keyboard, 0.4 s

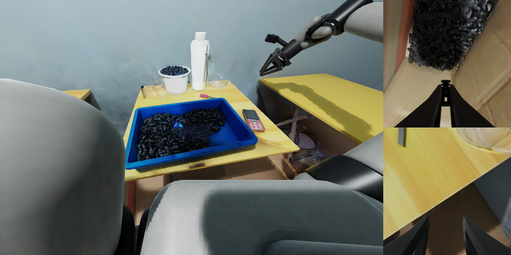R 337 178 545, -52 82 22, 40 0 92, 37. L -469 553 165, -10 99 11, -77 -1 -63, 9. Base. Camera 806, 0 71 70, 100 0 0

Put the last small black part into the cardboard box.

L> d9 f43 s10 k1 e6 l1 x9
